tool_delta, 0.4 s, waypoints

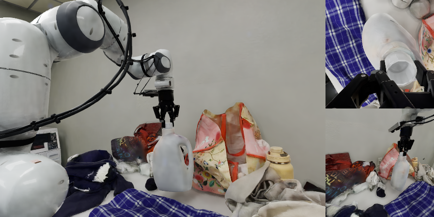R 18 94 832, 0 100 -3, 84 2 54, 46. Camera 440, 0 2 100, 100 6 0

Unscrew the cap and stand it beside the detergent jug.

R503522522499503539460
